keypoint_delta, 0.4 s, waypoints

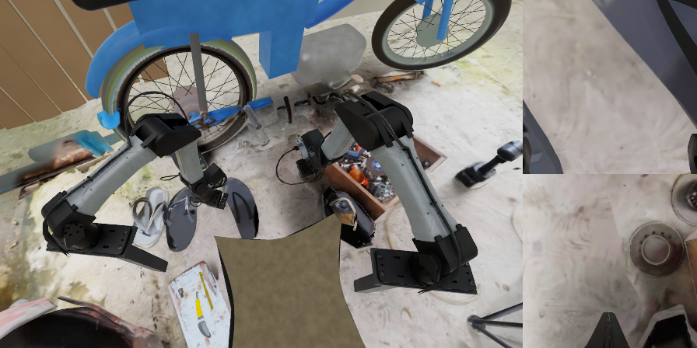R 138 828 503, -18 91 37, 91 1 42, 0. L -246 928 405, 3 99 13, 96 0 -27, 97. Camera 1042, -4 87 50, 100 4 0

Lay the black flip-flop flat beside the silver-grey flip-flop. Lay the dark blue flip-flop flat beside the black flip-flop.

R505495499502502497502502497 L602483439501502520484504440
